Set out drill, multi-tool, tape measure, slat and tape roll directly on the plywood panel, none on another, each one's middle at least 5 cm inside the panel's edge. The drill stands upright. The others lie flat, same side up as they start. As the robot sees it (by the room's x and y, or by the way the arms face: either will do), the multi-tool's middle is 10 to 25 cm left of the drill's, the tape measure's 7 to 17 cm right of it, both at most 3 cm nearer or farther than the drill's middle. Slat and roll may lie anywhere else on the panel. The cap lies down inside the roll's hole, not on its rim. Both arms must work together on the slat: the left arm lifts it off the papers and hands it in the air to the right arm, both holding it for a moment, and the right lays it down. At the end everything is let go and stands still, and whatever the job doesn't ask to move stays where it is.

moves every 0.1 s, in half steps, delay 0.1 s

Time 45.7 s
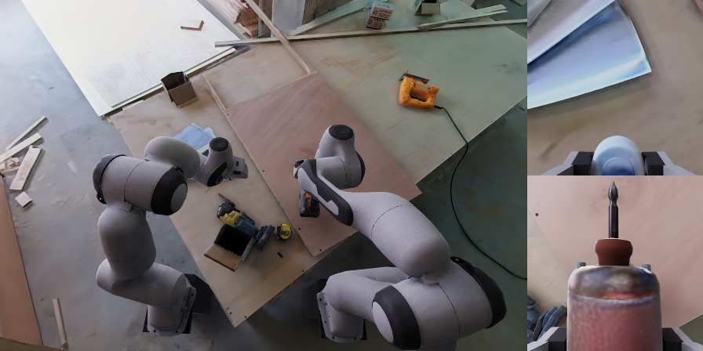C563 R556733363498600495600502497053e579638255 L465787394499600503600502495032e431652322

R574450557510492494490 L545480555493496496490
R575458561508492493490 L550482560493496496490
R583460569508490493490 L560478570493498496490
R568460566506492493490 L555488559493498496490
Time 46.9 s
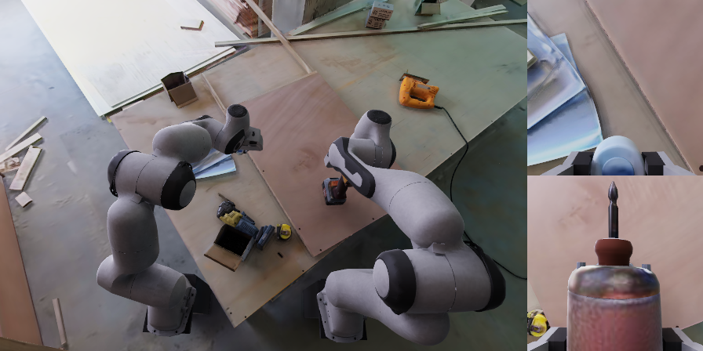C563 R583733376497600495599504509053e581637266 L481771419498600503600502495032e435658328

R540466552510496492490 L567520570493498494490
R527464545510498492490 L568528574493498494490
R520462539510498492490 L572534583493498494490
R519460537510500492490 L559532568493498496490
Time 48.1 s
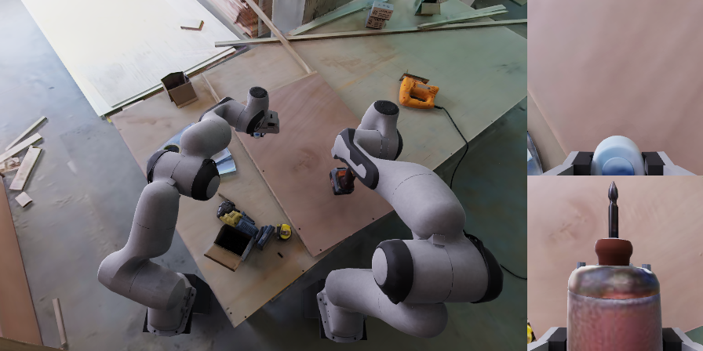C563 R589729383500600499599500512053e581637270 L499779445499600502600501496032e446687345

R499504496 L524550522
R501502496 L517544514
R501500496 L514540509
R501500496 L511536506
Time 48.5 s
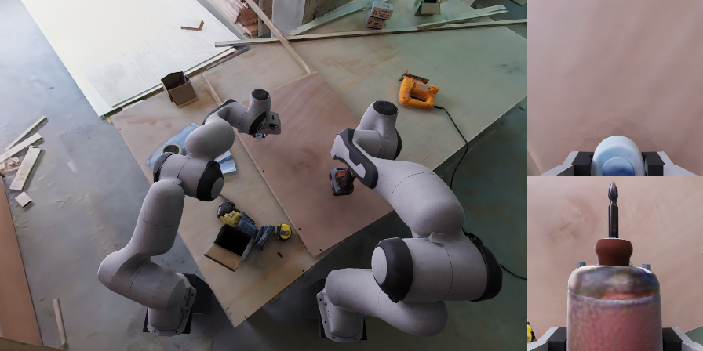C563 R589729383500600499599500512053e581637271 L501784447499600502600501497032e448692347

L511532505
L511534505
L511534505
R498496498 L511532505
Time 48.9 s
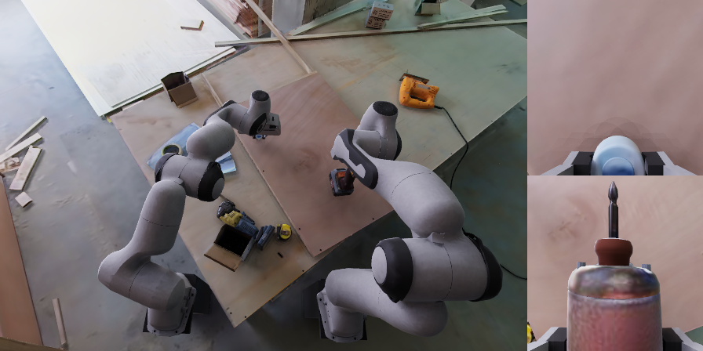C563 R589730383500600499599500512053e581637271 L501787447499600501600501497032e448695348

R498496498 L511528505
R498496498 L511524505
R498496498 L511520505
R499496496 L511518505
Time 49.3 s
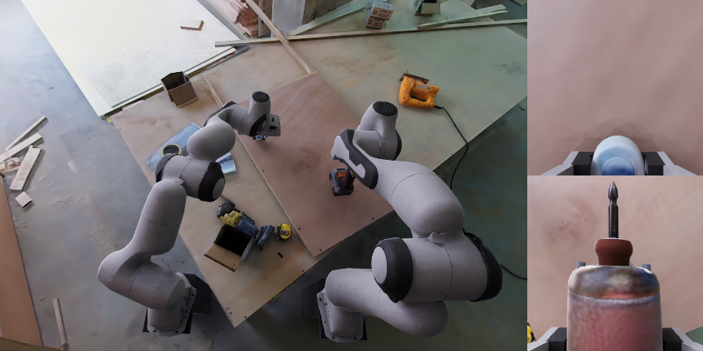C563 R589730383500600499599500512053e581637271 L501788447499600501600501497032e448696348

R499496496 L511516505
R499496496 L509512504
R499496496 L506506501
R498498498
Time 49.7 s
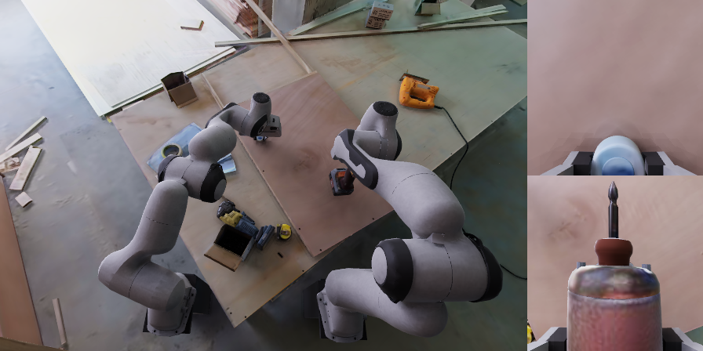C563 R589729383500600499599500512053e581637270 L502790448499600500600501497032e449698348

hold
hold
hold
hold
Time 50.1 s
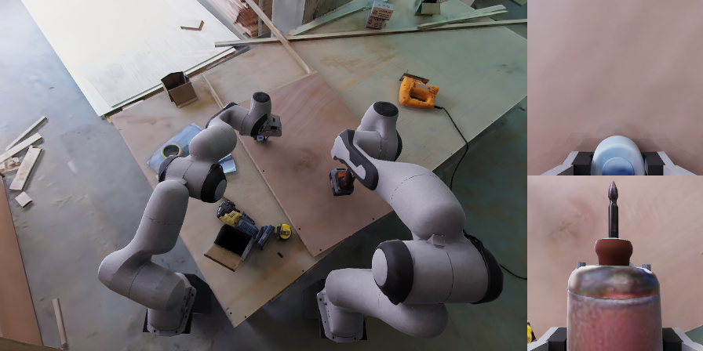C563 R589729382500600500599500512053e581637270 L503790448500600500600500497032e449699349

hold
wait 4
L498500498500500500523
L498500498500500500523
L498500498500500500522
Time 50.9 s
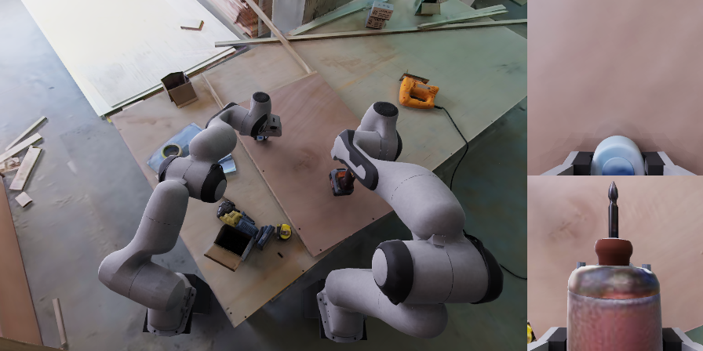C563 R589729382500600500599500512053e581637270 L503790448500600500600500496041e449699349

hold
L500494502
L500492502
L500492502
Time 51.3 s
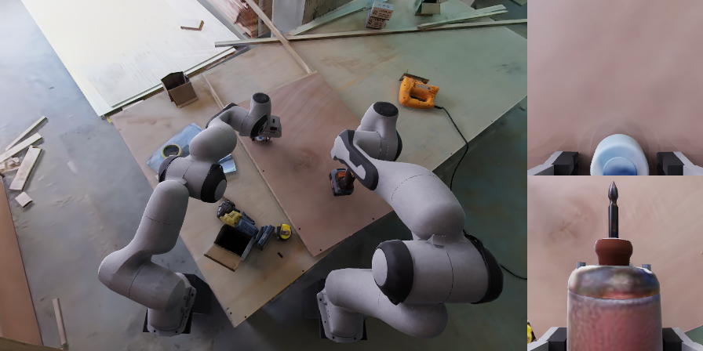C563 R589729382500600500599500512053e581637270 L502791447500600499600500496053e449699349

L500492502
L500492502
R502522500 L498464502
R502544500 L494436499
R502546502 L494438499
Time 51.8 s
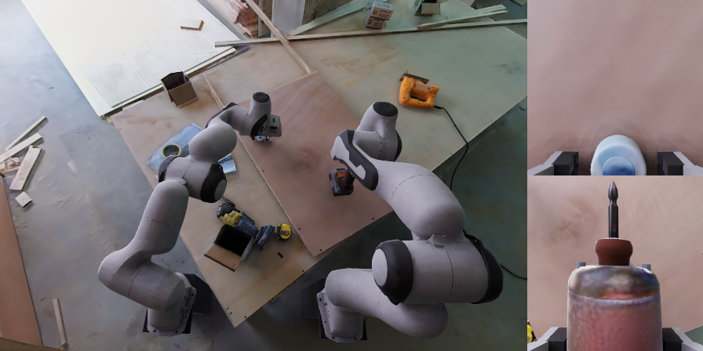C563 R589729382500600499599500512053e581637270 L503789448500600500600500496053e449698348

R501544504 L468438489
R503534507 L441444481
R503526507 L417448476493500503500
R502518509 L429462476494500501500
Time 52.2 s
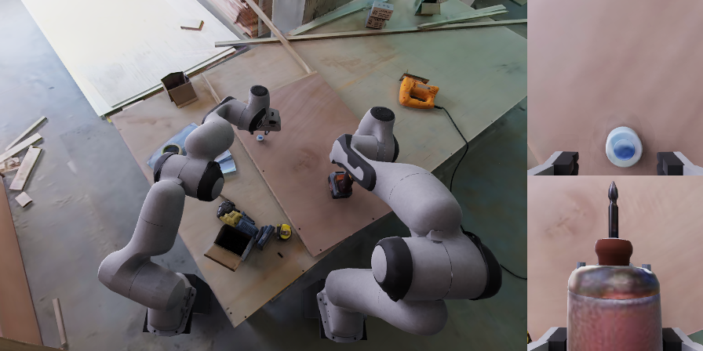C563 R589734382500600499599500512053e581637271 L498779449500600502600500496053e446690347

R503516507 L424468473496500501495
R503516507 L424472471498500500495
R503518505 L419474470
R503518505 L434480473
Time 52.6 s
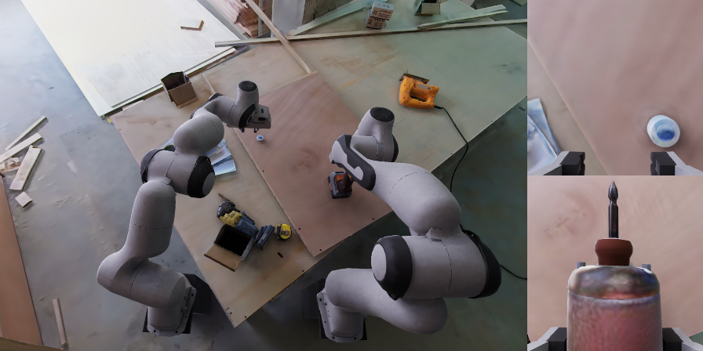C563 R589735382500600499599500512053e581637272 L488774448500600501600500497046e441683345

R503520505 L428478472
R503520505 L424478473
R503522507 L416478472
R503520507 L434482475
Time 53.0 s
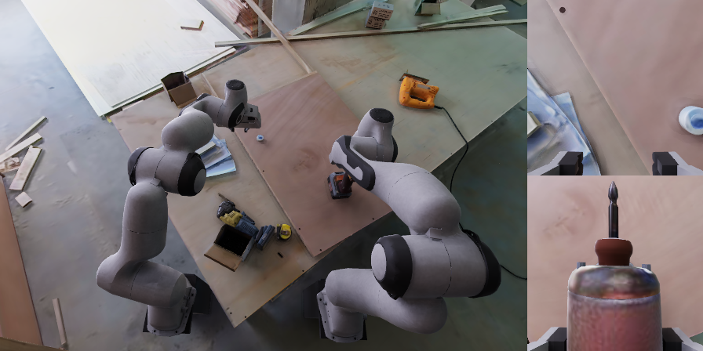C563 R589736382500600499599500512053e581637272 L477771446500600500600500497047e436675342

R503520507 L430486475498500500496
R503518505 L425490476
R503518505 L418492474
R503518505 L435494478
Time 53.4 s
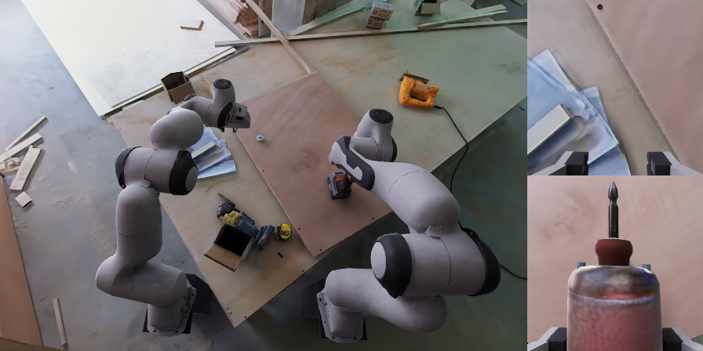C563 R589737382500600499599500512053e581637273 L465769444499600500600501497041e431670340

R503518505 L431498477
R503518505 L429500476
R503518505 L419502476
R503516505 L437502480
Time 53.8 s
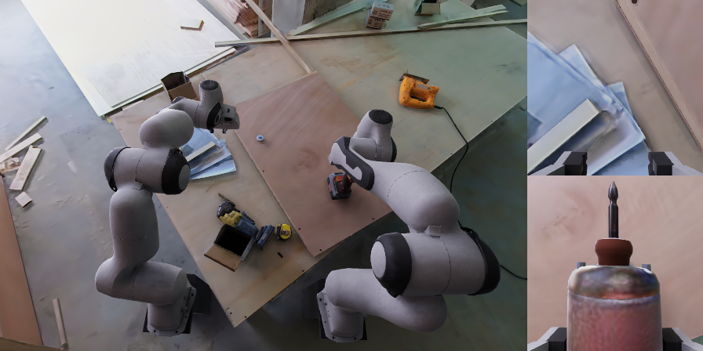C563 R589737382500600499599500512053e581637273 L453769442499600500600501497042e427666338

R503516505 L433506479
R503516505 L431508479
R503518505 L423512479
R501516504 L439510481
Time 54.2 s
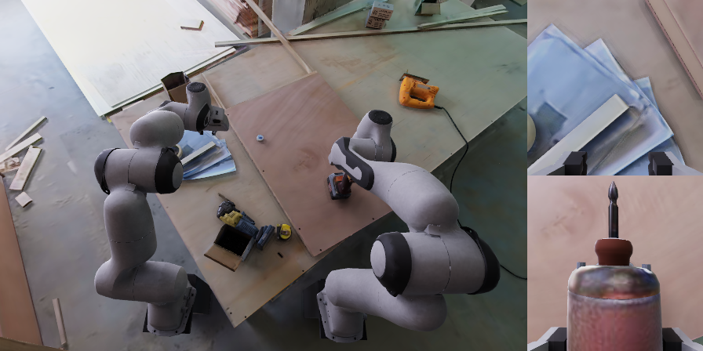C563 R589739382500600499599500512053e581637274 L439770440499600500600501497042e423664336

R502512502 L436512482
R502508502 L434514482
R500506500 L425518480
R500504500 L440514483
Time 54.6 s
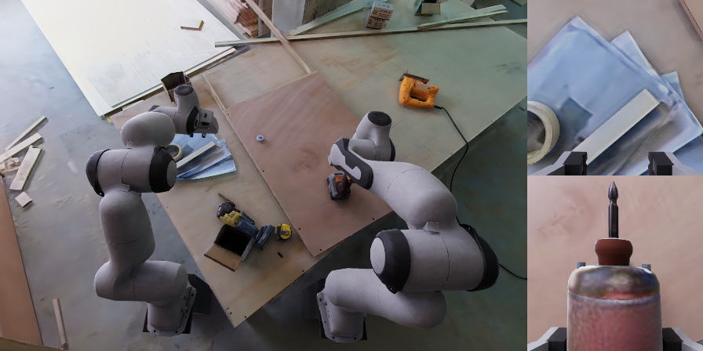C563 R589740382500600499599500512053e581637275 L429772439499600499600501498042e419663336

L438516482
L436518484
L428522482
L444518486
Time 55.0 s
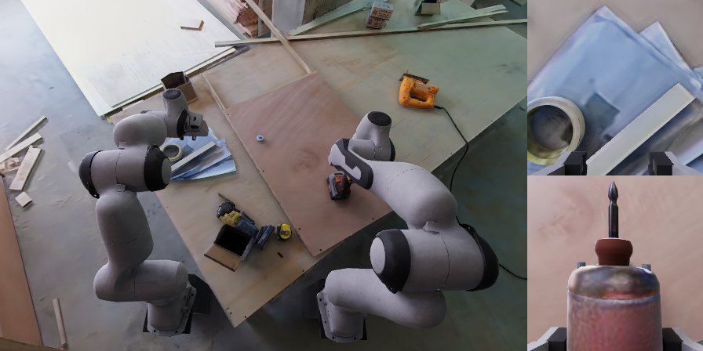C563 R589740383500600499599500512053e581637275 L418775437499600499600501498042e415663336

L440520485
L437524486
L429530487
L445526490
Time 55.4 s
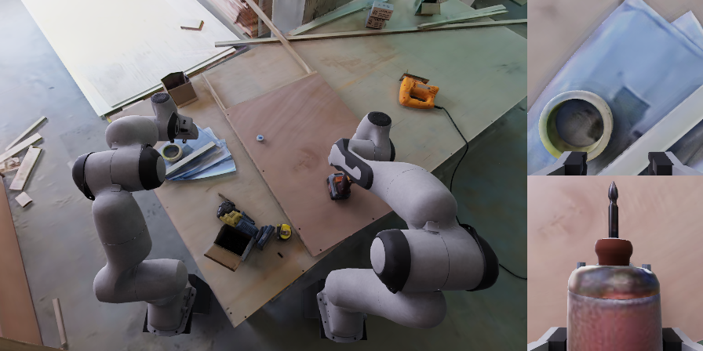C563 R589740382500600499599500512053e581637275 L405778434499600499600501498042e411663335

L442532492
L444536494
L446538496
L449540499
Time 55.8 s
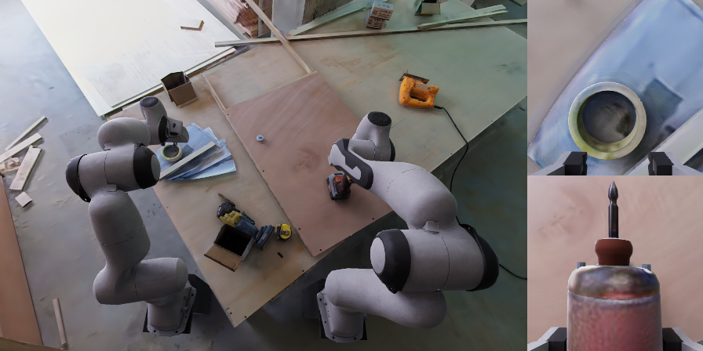C563 R589740382500600499599500512053e581637275 L396781432499600499600501498042e408663335

L467534503
L474530505
L482526506
L484522507
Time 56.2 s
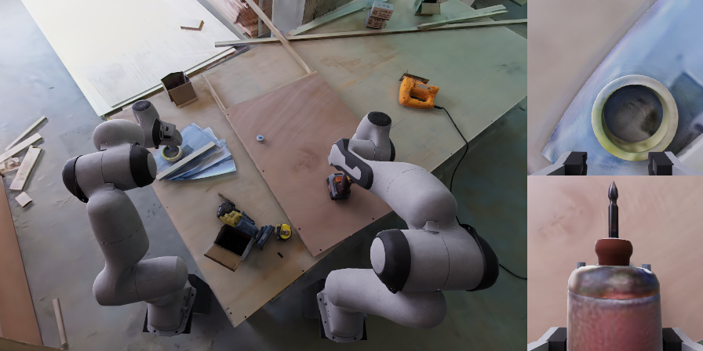C563 R589740382500600499599500512053e581637275 L389784430499600499600501498042e405665336

L486522509
L486522509
L486522509
L486522509
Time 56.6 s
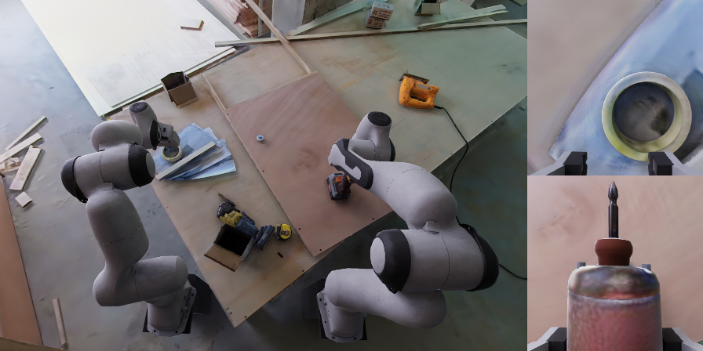C563 R589740382500600499599500512053e581637275 L386785430499600499600501498042e404665337

L485522511
L491520512
L497518514
L503516515
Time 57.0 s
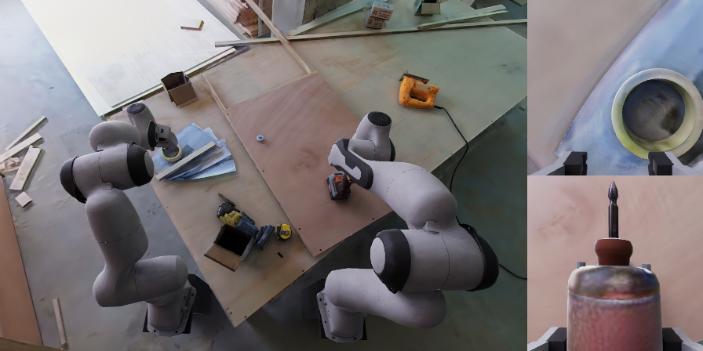C563 R589740382500600499599500512053e581637275 L383786429499600499600501498042e403666337

L505514515
L505512513
L506510511
L504506509
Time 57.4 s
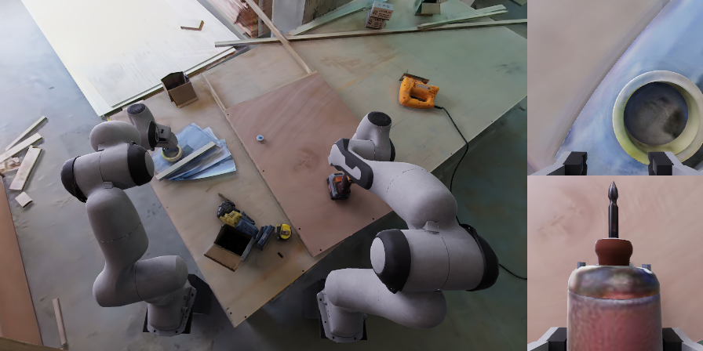C563 R589740383500600499599500512053e581637275 L384788431500600500600500497042e403667338

L503502505
hold
L498496498
L499496496
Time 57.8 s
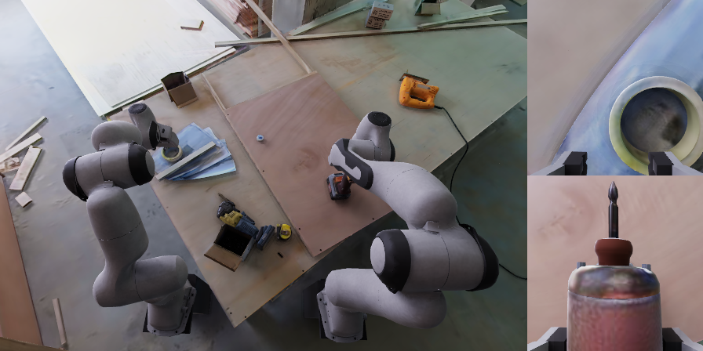C563 R589740383500600500599500512053e581637275 L384789432500600500600500497042e403668339

L499496496
L501496496
L501496496
L501496496
L501496496
L501496496
L501506506
L499514516
L500530520
L499544522
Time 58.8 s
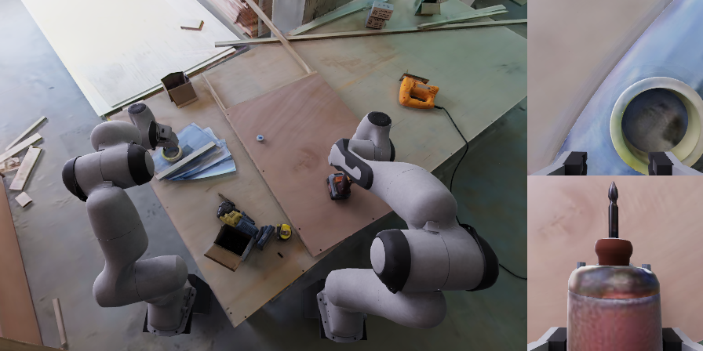C563 R589740383500600500599500512053e581637275 L384789432500600500600500497042e402668339

L498562520
L499574516
L499570516
L499560516
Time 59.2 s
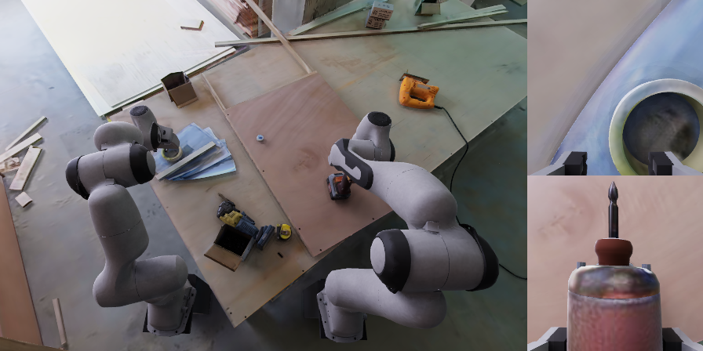C563 R589740383500600500599500512053e581637275 L384795433501600499600499497042e402672341

L499540516
L497524516
L497512514
L497508512
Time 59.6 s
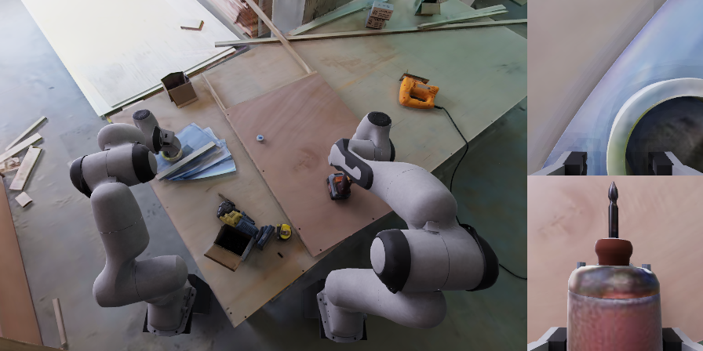C563 R589740383500600500599500512053e581637275 L384800433501600499600499497042e401676344

L498508510
L498508510
R500502500500502500526 L498510508502500500460
R500502500500502500526 L499510506502500500460
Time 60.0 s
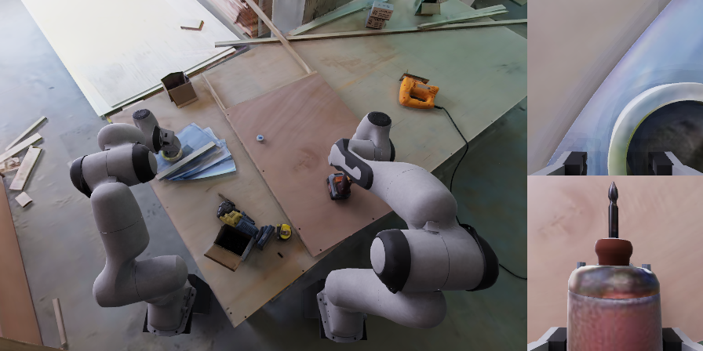C563 R589740383500600500599500512053e581637275 L384800434501600499600499497034e401676344

R500502500500502500525 L499508504502500500474
R501502496498502500506 L500506500500500502487
R499504496 L498508498500500502488
R499504496 L498508498500500502488
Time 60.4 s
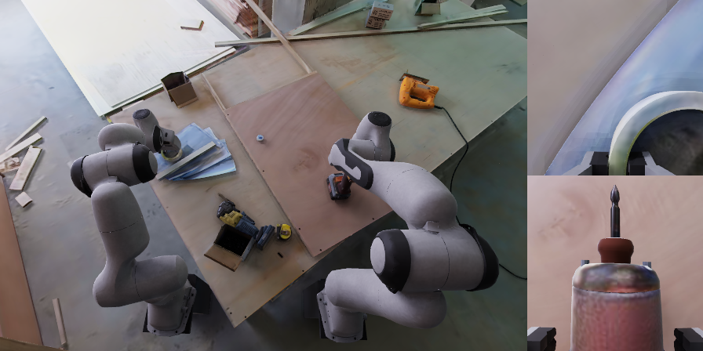C563 R589740383500600501599500512079e581637275 L384800435501600501600499497012e401676344

R499504496 L498508498
R499470496 L500476498
R499438496 L500444498
R488404487498488500500 L534414503
R476382478500476498500 L568386507
R454404459502470498500 L591384503
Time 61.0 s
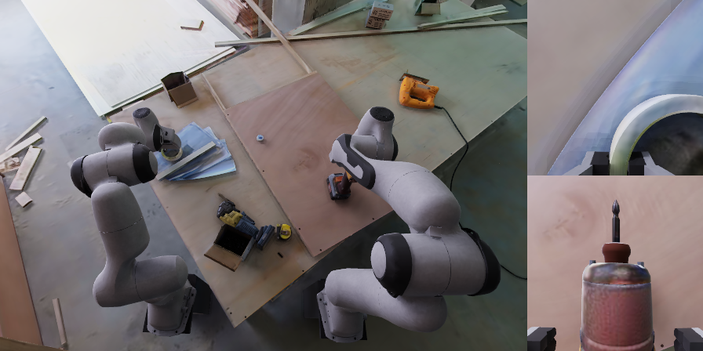C563 R588733383500600500599500514079e581637272 L385797436500600502600500496012e402675344

R437436443503468497500 L602392500
R425466432503470497500 L599406495
R439490440501476496500 L571430485
R442504438500480498500 L565440483496496499490
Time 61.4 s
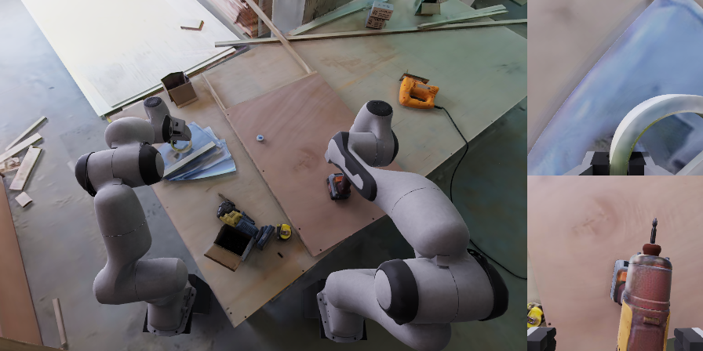C563 R578721376501600502596499529079e581638260 L402785441500600502600500495012e409670341

R442510436500482498500 L565444483496496499490
R435512431500482498500 L574440488496496499490
R444510439500484498500 L567442486496496501490
R442512436502480498500 L574442489496496501490
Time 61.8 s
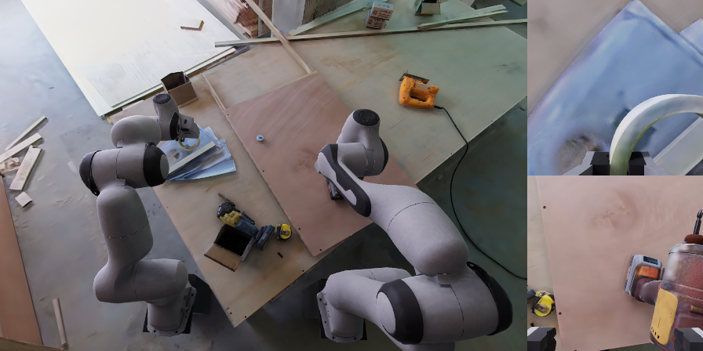C563 R569723369502600502593498537079e581639253 L411783441501600502600500495012e413668340

R440516436502476498500 L577442492496496501490
R433520432502472498500 L585444496496496501490
R445518443504476499500 L566448496496496501490
R445524443504476499489 L570452499496496501490
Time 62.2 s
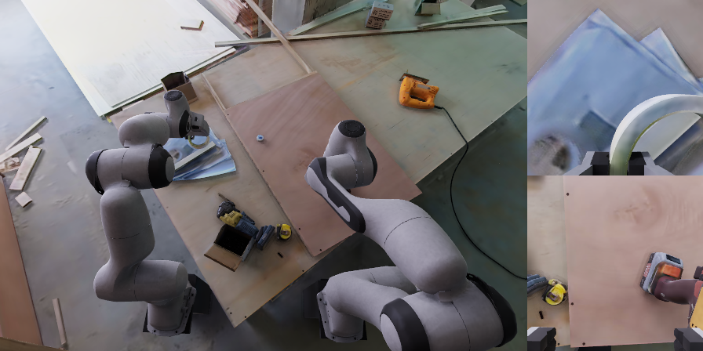C563 R560725362502600501589497546079e582640248 L422780442501600502600499495012e417668340

R445528443506474501489 L572454499496496501490
R439536442506472501500 L580458501496496501490
R451530451506476501505 L567462502497496503490
R449534450506478499492 L571468503497496503490
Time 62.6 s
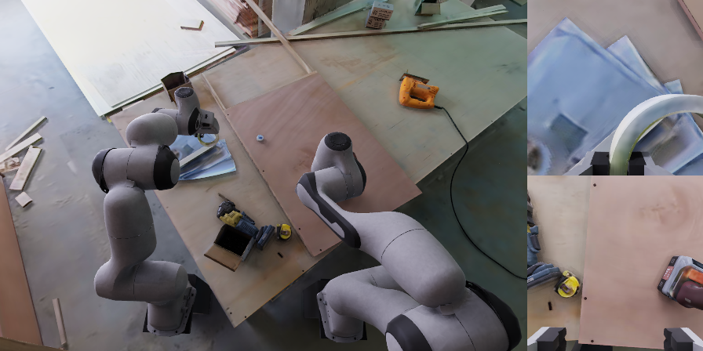C563 R550729354502600502582497557065e584641243 L434777443502600501600498495012e421668340

R448538448506476499492 L574474508497496503490
R441542444508474502495 L582478510497496503490
R453536453506480501507 L565478510497496503490
R453538453506480501492 L569482511497496503490
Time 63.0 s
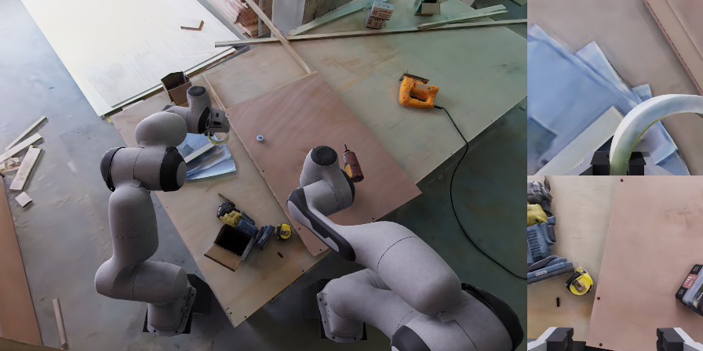C563 R541735347502600504575496566055e586642242 L446776444502600501600498495012e425669341

R453542453506480501492 L571482513497496503490
R446548447508478502495 L579482515497496505490
R454540455506482501506 L565482512497496505490
R454544455506482499491 L569484513497498505490
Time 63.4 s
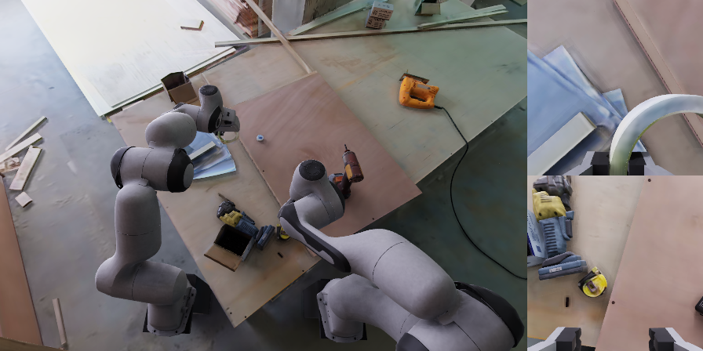C563 R534740341501600505569496572045e587642241 L456777445502600501600498495012e429672342

R450548456504482501491 L572486516
R443554453504482501500 L578486517
R451550461502484500507 L564484516
R449556460502486498492 L568486515499496504490
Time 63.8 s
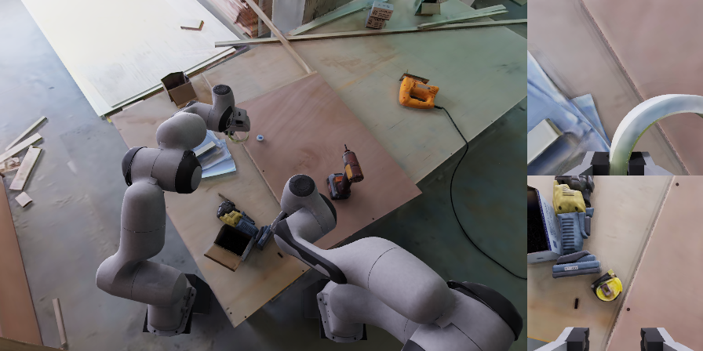C563 R526746333500600508561494579034e587642242 L469779447502600500600498495012e435677344

R445562461502486500492 L570486517499496504490
R436568455500486500495 L578488519499496504490
R447562462500488500507 L564484516499496504490
R445564461498488500492 L558484517499496504490
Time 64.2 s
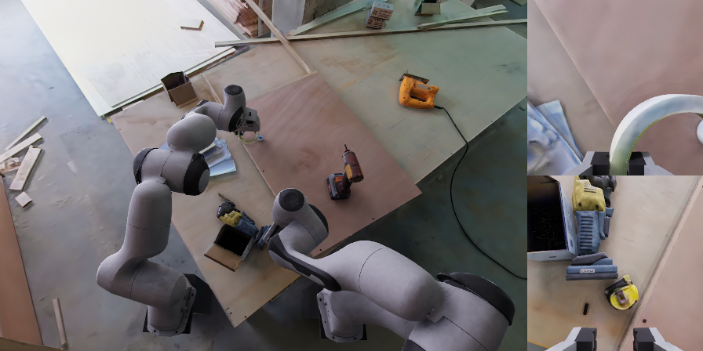C563 R520752328500600510556492583024e586641245 L479781449502600500600498495012e439682346

R441566461498488500492 L550484515499496506490
R436570455498486500495 L548484516499496506490
R445562459498488500506 L538480514499496504490
R443564459498488500494 L522476511501494504490
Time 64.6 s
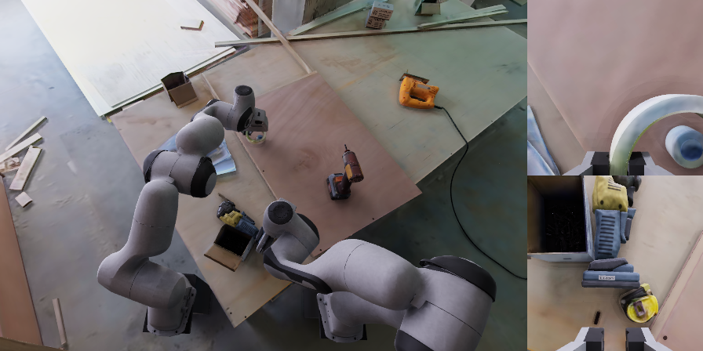C563 R512760321499599511549491587014e580639252 L489783450502600500600498494012e443688347

R443564461498488500494 L508474508499494504490
R441562463498488500500 L497470505499494504490
R444558465498488500506 L493468505499496504490
R454546478498492500500 L493466505499496504490
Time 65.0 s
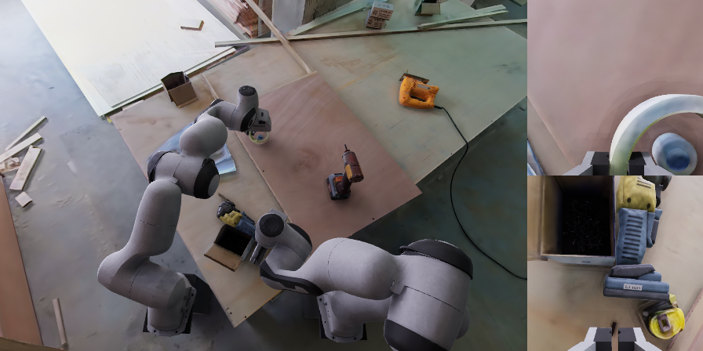C563 R506767315498599511544491589004e575638259 L491784451502600500600498495012e444691348

R460538485498492500500 L493466503499496504490
R465534492498492498500 L493470503
R468530495500492498500 L496478499
R470528496500494500500 L497486495
